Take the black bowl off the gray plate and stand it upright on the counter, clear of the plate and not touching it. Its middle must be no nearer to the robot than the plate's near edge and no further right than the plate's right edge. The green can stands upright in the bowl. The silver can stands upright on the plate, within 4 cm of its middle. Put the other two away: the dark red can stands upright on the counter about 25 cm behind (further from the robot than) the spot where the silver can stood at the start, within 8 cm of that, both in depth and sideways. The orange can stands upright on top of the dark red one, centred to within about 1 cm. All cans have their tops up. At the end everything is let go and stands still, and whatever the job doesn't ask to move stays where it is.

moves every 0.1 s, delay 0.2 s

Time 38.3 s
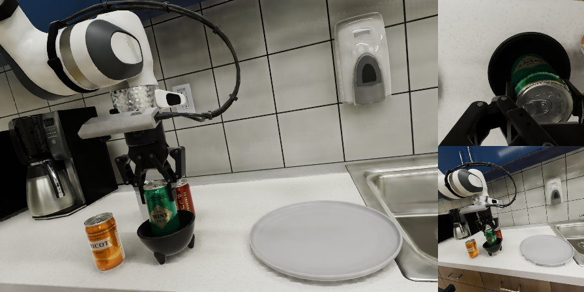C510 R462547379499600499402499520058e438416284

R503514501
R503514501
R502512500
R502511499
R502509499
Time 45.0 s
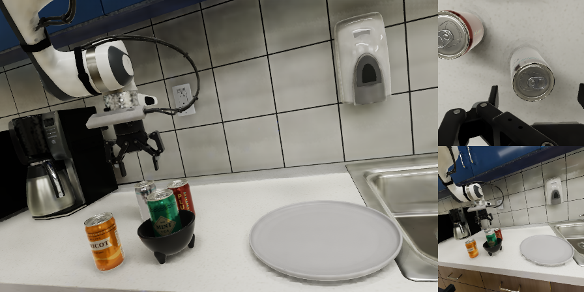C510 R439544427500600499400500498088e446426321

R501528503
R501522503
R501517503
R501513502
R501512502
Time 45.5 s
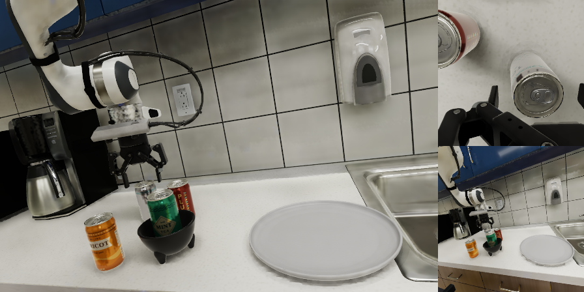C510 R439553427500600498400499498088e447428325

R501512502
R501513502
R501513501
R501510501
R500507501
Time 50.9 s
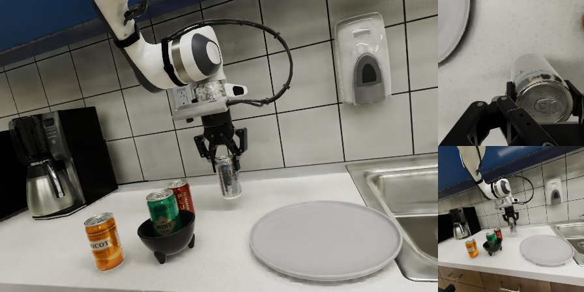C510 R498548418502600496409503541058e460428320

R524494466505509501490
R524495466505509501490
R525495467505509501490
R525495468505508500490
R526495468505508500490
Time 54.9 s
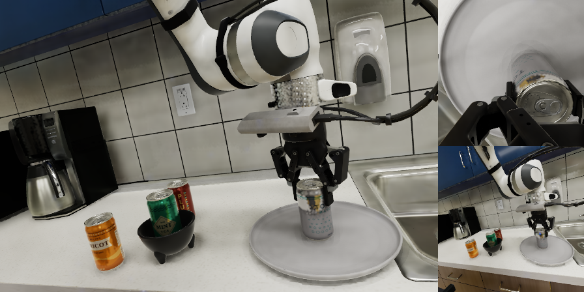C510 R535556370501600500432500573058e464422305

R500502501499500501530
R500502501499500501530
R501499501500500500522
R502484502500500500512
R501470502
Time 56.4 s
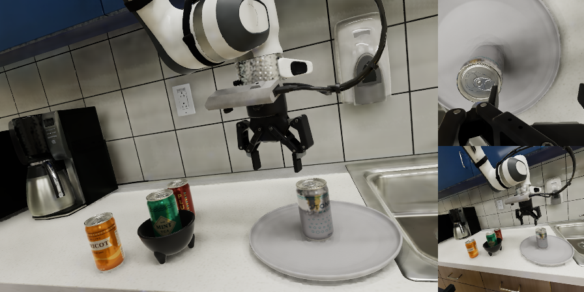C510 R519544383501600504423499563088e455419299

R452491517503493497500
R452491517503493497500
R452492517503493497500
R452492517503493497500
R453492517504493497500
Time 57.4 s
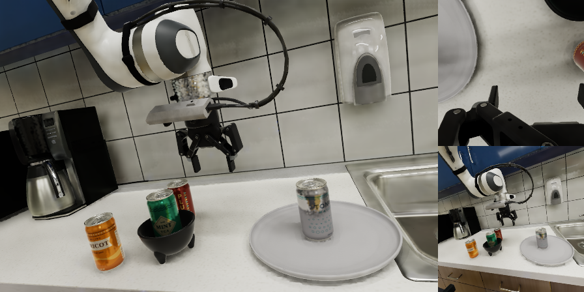C510 R489544401504599511411498545088e448418300

R469494510502496497500
R473495508501497497500
R477496507501497497500
R478496508501497496500
R481496507501498497500
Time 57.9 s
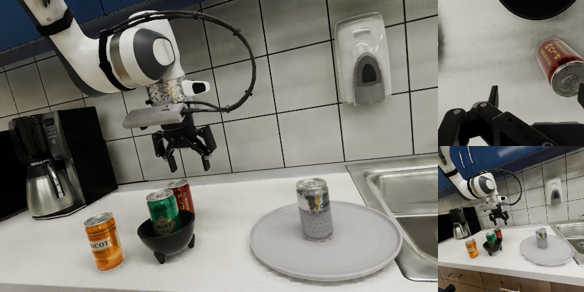C510 R475543407504599515407498538088e446418300

R483498507500499497500
R486498506
R488499506
R489498507
R490498507500500497500
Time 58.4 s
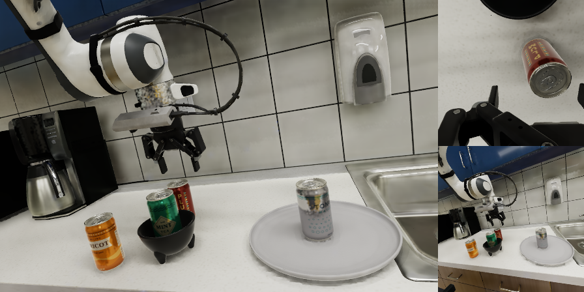C510 R468543410504599516406498535088e445418301

R490498507
R490498506
R491497505
R494496503
R496496502
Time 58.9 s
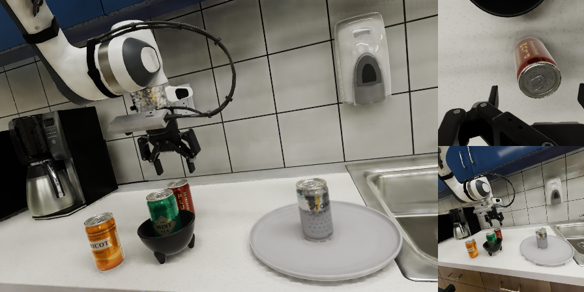C510 R465544412504599516406499534088e446419303

R498496501
R498496501
R498496501
R498496501
R498497500
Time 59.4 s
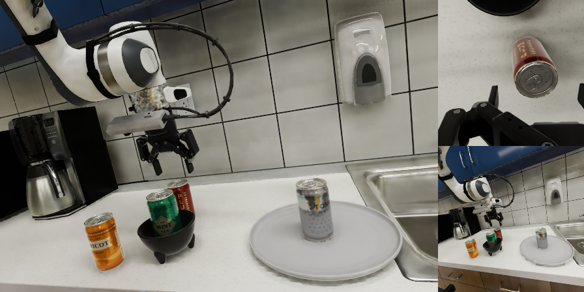C510 R465544413505599516406500534088e446419303

R499497499
R500498498
R501498497
R501498497
R501498497
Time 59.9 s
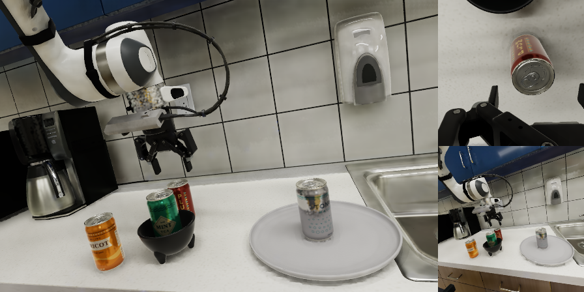C510 R464543413507598517406500535088e445419303

R501498497
R501499497
R501499497
R500500497
R500500498
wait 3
R501510500
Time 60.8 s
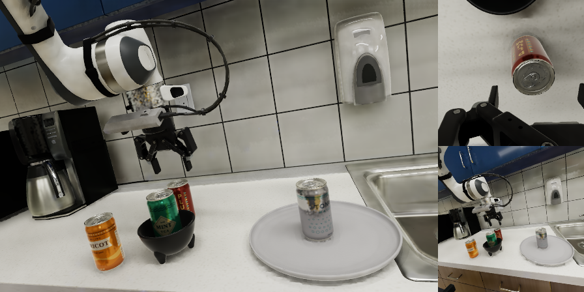C510 R464543413507599516406501535088e445419303

R501520500
R501528501
R501532504
R501531507
R502525508
R503521508
R503518508503500501500
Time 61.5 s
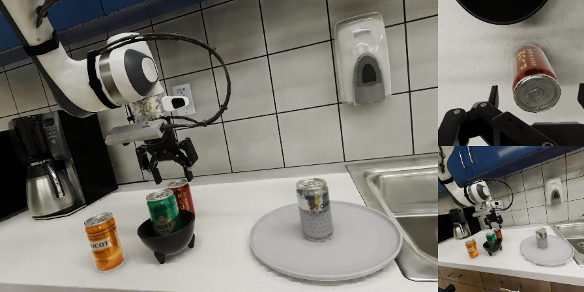C510 R464551411507599514406502534088e447420307

R503516508503500501500
R503516508503500500500
R503516507
R503516507
R502513507
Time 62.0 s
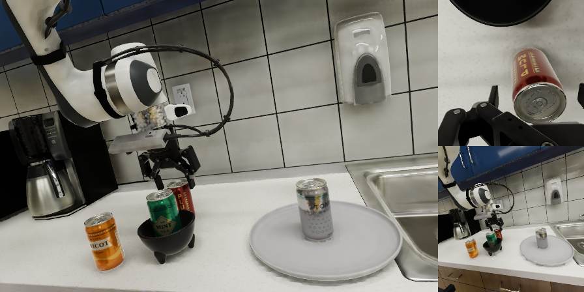C510 R464555412507599514406502534088e448421310

R501511506
R501508506
R501506506
R501506506
R501506506
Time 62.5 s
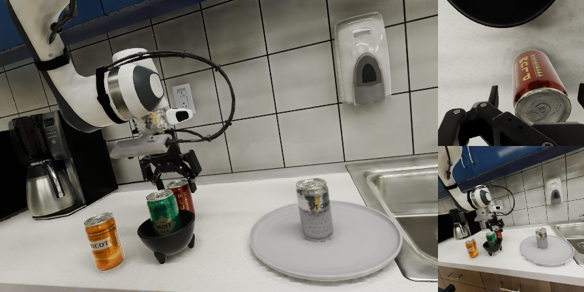C510 R464556412507599514406502534088e449422312

R501506505
R500505503
R500503502
hold
hold
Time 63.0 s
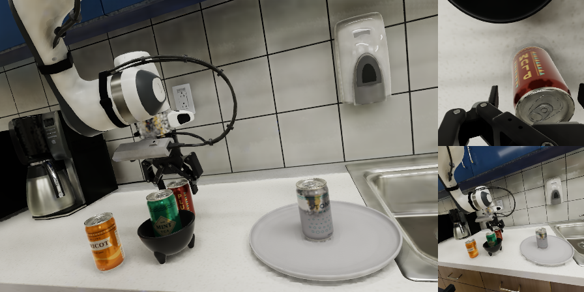C510 R465558413506598516406501534088e450423313

R499498500
R499498500
R500498500
R500498500
R501498500
R500498500
R500498500
R500498500
R500498500
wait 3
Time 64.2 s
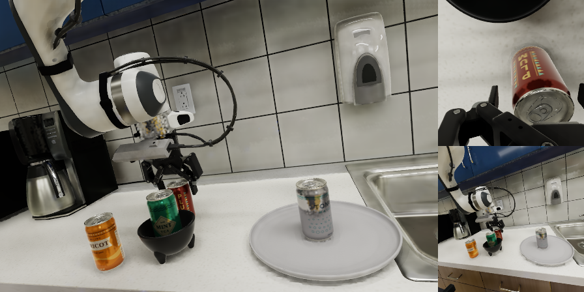C510 R465558414507598517406500534088e450423313

hold
hold
R500500499500500500460
R500500499500500500460
R500500499500500500460
R500500499500500500460
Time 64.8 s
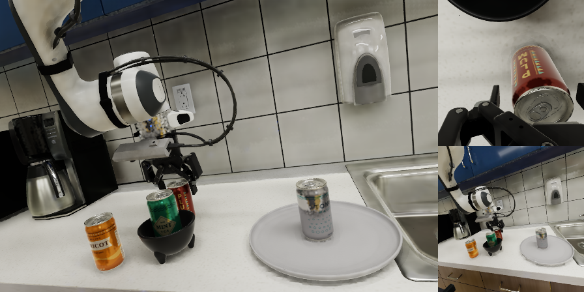C510 R465558414507598517406500534075e450423313

R500500499500500500460
R500501499499500500460
R500494499499500500460
R500488499500500500460
R499476505
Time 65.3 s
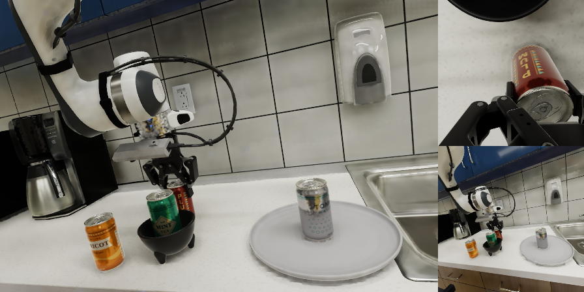C510 R465558414507598517406501534058e449422313

R498465512
R496467525500501501490
R493473536
R490484544
R489493549499501502490
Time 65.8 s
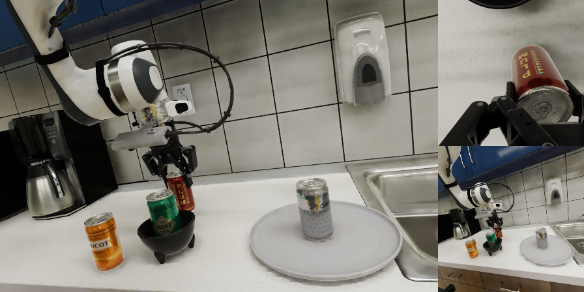C510 R465549418508598517406502535058e449422312

R489501553499502502490
R490505556
R492506557
R493506558499502501490
R494505558
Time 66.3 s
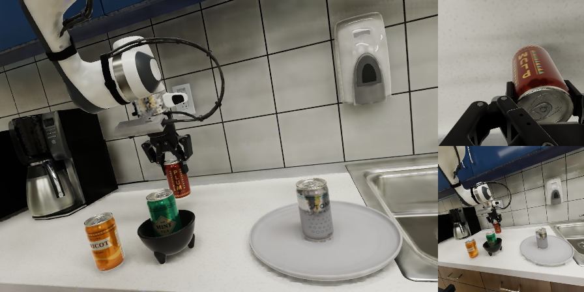C510 R461547433508598517407501536058e450425319

R495504558
R495504558499502501490
R496504557
R496505558
R497505558499502500490
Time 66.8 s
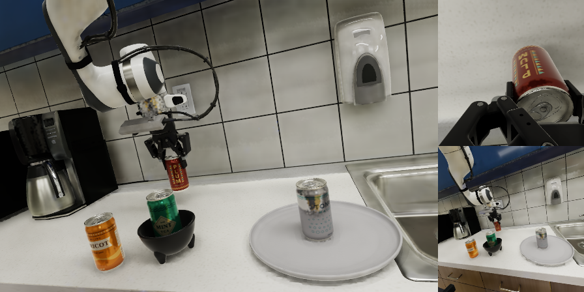C510 R458546450507598516408500538058e451433331

R497506558
R497506558
R497511556500502500490
R498514552
R500515541
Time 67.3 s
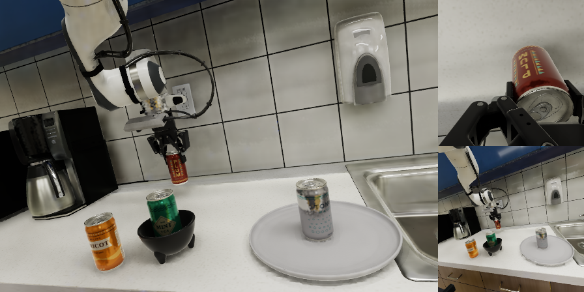C510 R456546465507598516408501539058e452442341

R501519532
R503521524
R503519518
R504518513
R503516510
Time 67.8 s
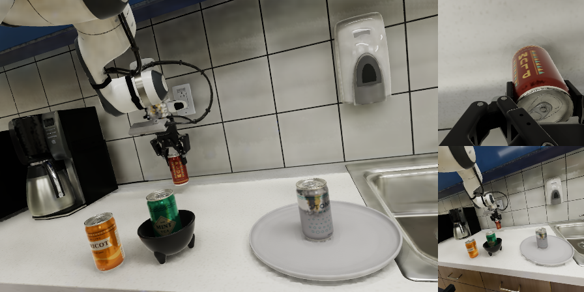C510 R454552476507598516408500540058e451453350

R503514508
R503513508
R503513508
R504511508
R504511508
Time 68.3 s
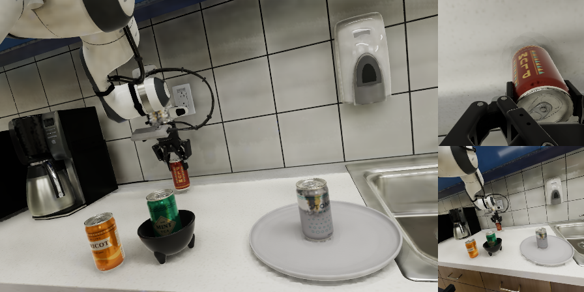C510 R454556476508599515408501540058e451456352

R503510508
R503508508
R503507508
R503505509
R503505509
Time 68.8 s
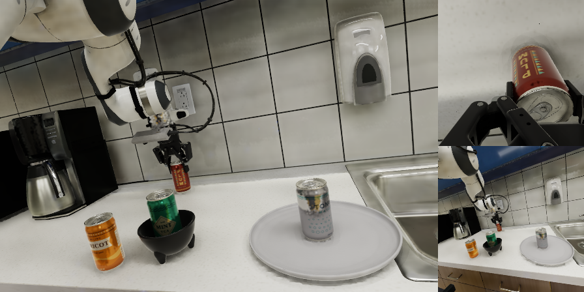C510 R454558476508599514409501540058e451457353

R503505509
R503505509
R503505508
R502505506
R501505503
R500505500
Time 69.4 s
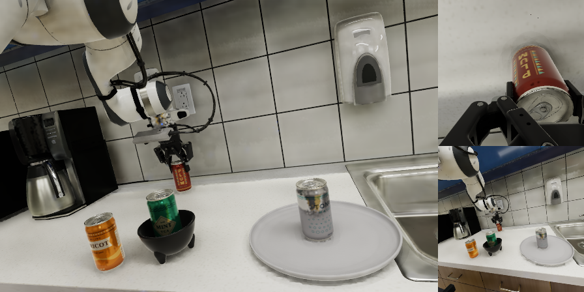C510 R455558478508598516409501541058e451458353

R499505499
R499505498
R499505498
R499505498500500501530
R499504498500500501530
R499504498499500501530
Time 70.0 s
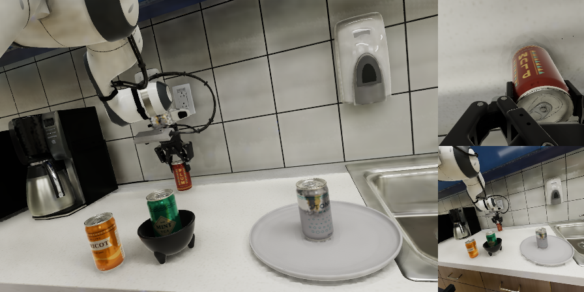C510 R455558479508598516409501541058e451459354

R500501498499500501522
R499485497500500500512
R499470497
R497456489501501500500
R494445479501502499500
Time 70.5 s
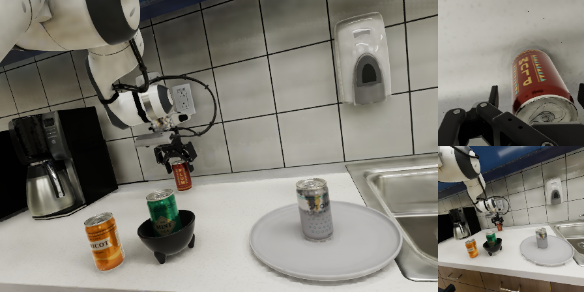C510 R455559479508598516409500541088e451458353

R490452463501504499500
R486463448500505498500
R485476438501505497500
R486485434502505496500
R488489431503506495500
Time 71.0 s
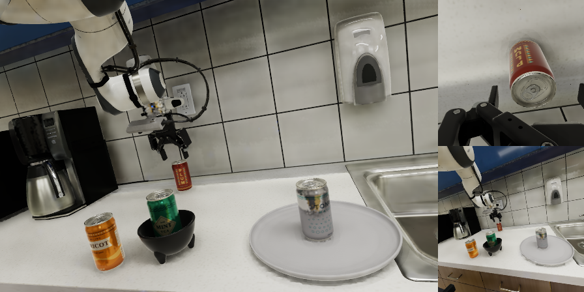C510 R452546474510598520411500545088e449448347

R489489430503506495500
R490488430504507495500
R490486431504507495500
R490485431504507495500
R490484432505507495500
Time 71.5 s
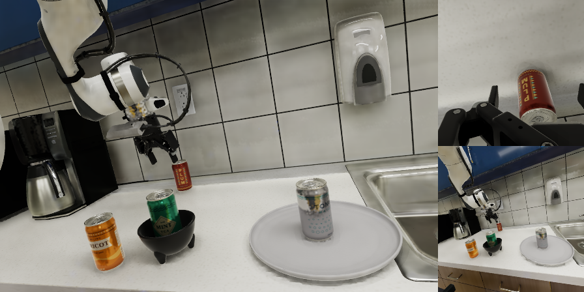C510 R447545457516596524414502552088e445435334

R490484433505507495500
R490484434505507495500
R490484435505507495500
R490484436506507496500
R490484436506507496500
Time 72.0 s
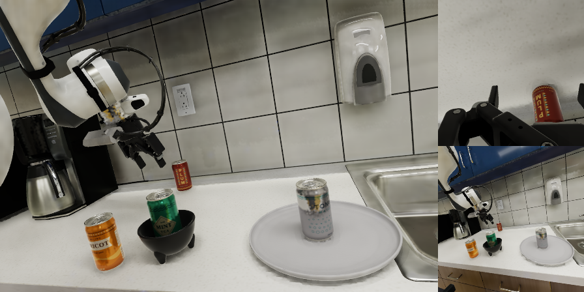C510 R443543439525593528420504559088e442426320

R491485437506508496500
R492485437506508495500
R492486438506507495500
R492487437506507495500
R492487437505507494500
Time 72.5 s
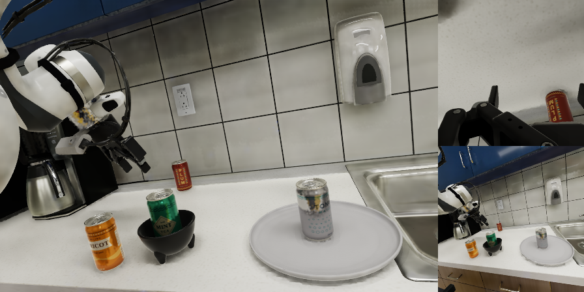C510 R438540422531589532426502567088e440420306

R493488437505508493500
R495489437505508493500
R496490438505508493500
R497492438505508492500
R498495439505507492500
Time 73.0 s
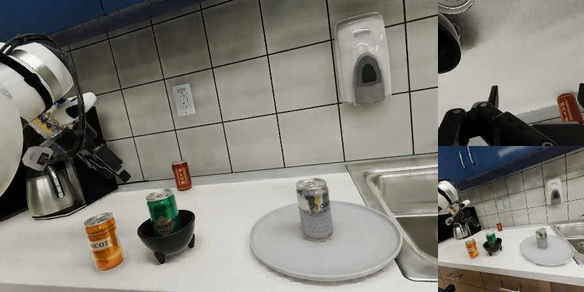C510 R432539405537586535432500573088e438417291

R499497441505507492500
R503496455504505493500
R505497459504505493500
R507498464503504493500
R506499465503504493500
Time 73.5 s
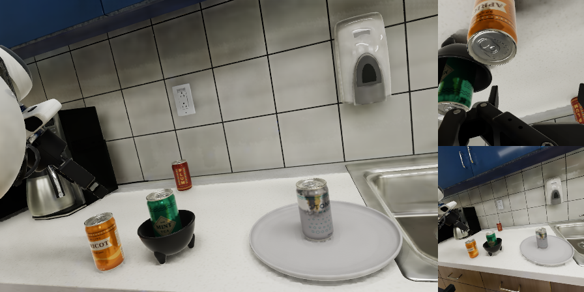C510 R428541389543583536437499578088e437416280

R506498470503503494500
R507498474502503495500
R508498477502502495500
R509498478501502495500
R509498479501502495500
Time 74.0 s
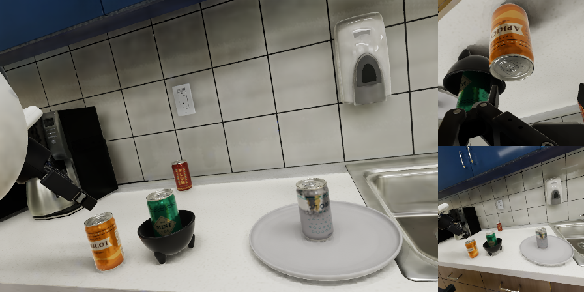C510 R426543381545581537439498579088e437417275

R509498480501502495500
R508498481501502495500
R508498481501502496500
R508497483501502496500
R509496485500502496500
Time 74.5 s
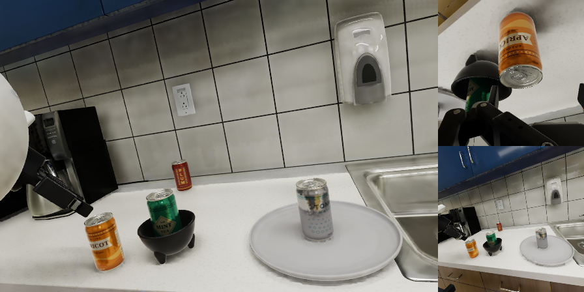C510 R426544378546581537439498580088e437417273

R510495488500501496500
R510494489500502496500
R510495489500502496500
R510495489500502496500
R508495490500501497500
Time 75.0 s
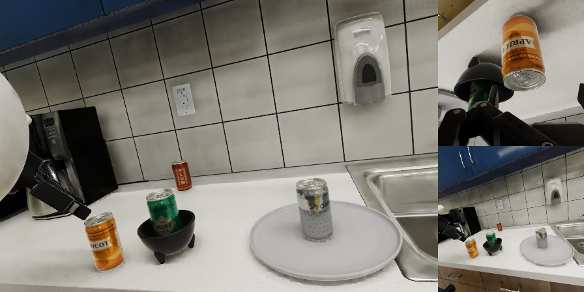C510 R426544376547580537440499580088e437417271

R505496493
R503497497
R501499499
hold
hold
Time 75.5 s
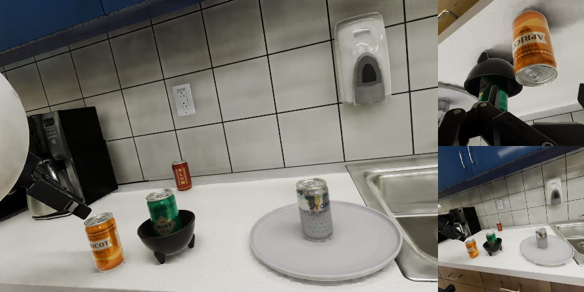C510 R428543374550579537441499581088e437418268

R499501501
R499501502
R499501502
R499501502
R499501502
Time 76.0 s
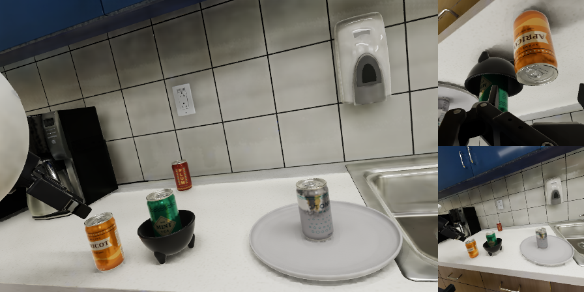C510 R428543374550579537440500580088e437418268

R499501502
R499501502
R499501502
R499501502
R500501502
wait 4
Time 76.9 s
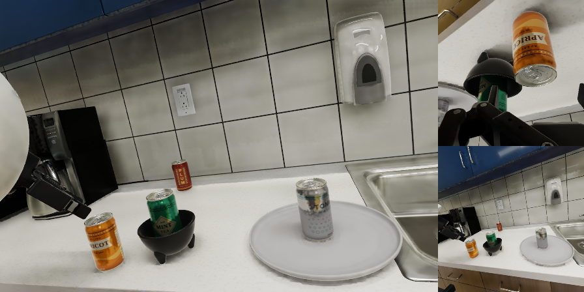C510 R428543374549579536440500580088e437417269

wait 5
R502509502
R505519505
R506526506
R504529507
R501528506
R498522506
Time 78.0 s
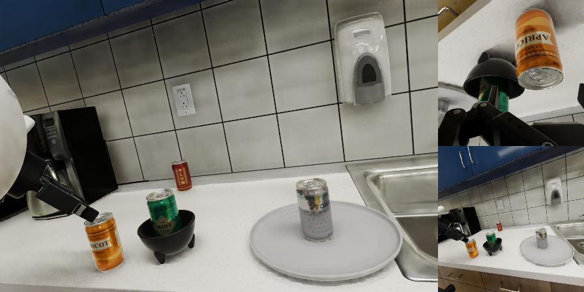C510 R431547375551578536441501581088e436417272

R496518505
R495514505
R495513504
R496512504
R496512504
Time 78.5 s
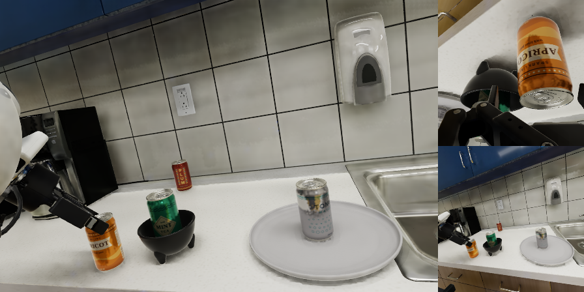C510 R433553376551579535441502581088e435416282

R496512504
R495510503
R494507502
R493505501
R493503501
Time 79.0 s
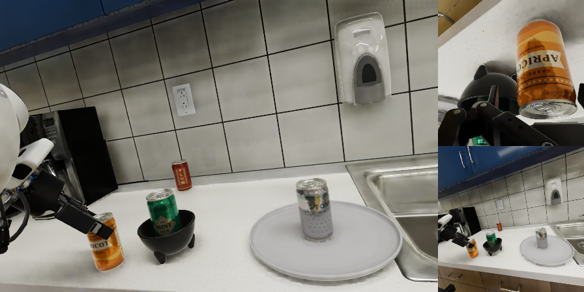C510 R433557377551579535441502581088e435417287

R494502501
R494502501
R495502500
R497502500
hold
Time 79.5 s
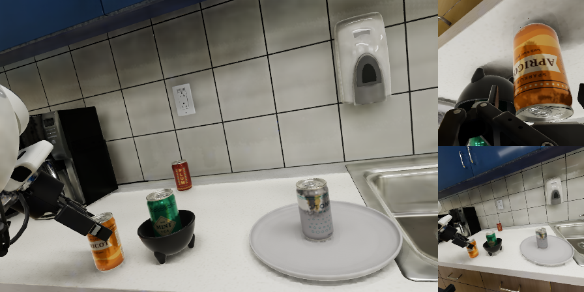C510 R432557378550579536441501581088e434417288

hold
hold
hold
hold
R500500499500500500460
R500500499500500500460
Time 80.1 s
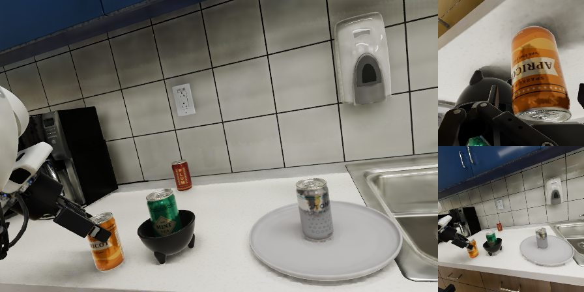C510 R432558378549579536441500580088e434417288

R500500499500500500460
R500499499500500500460
R500500499500500500460
R500500499500500500460
R500493499500500500460
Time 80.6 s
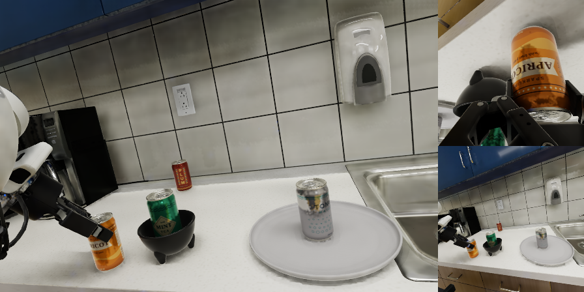C510 R432557378549579536441500580058e434417288

R500486499500500500460
R501469501500498500490
R501453502500497499490
R504435511501493499490
R506424517502490499490
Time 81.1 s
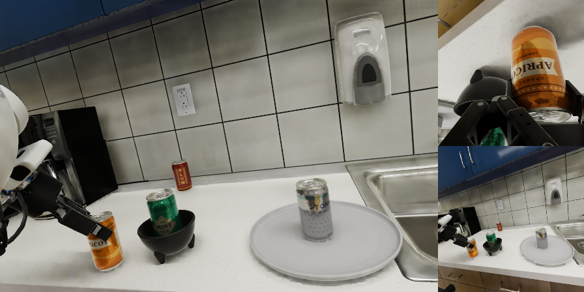C510 R431554378549580535441501580058e435417283

R510430523502490499490
R511440527502490499490
R511456532500491500490
R509468537499491500490
R509477542498491501490
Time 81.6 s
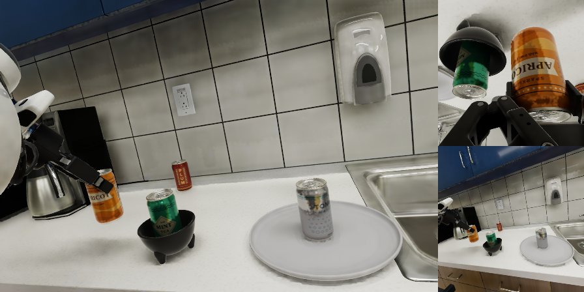C510 R434533388546578543432499573058e437417270

R510482547498491500490
R512487552499490500490
R512490554499490500490
R513493556499490500490
R513494557498490499490
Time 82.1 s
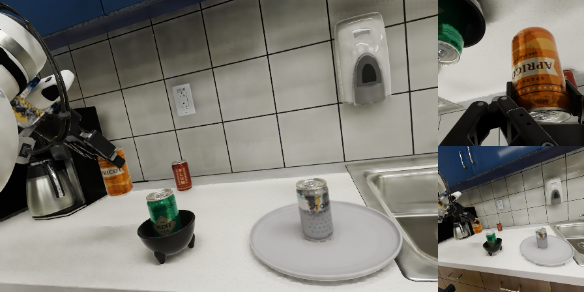C510 R437526402540578548425499566058e438417275

R513495557499489499490
R513496558499489499490
R513497558499489499490
R513497558499490499490
R513497559500490499490
